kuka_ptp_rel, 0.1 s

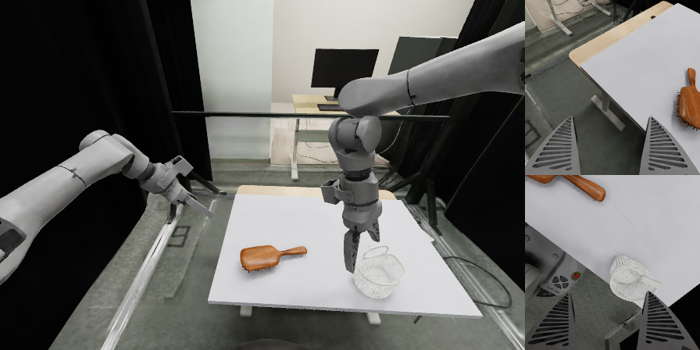R joints 65 -30 -133 -92 148 -77 -37, 393 -246 184, -18 -26 -95, 66 -75 8, 119. L joints 8 52 37 -85 -18 55 -59, 621 250 134, 30 -44 -85, -74 -66 8, 119. Base. Camera 49 26 685, 82 0 -58, 0 -100 0

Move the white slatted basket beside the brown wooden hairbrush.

R: GRIP(117.5)
L: GRIP(119.0)
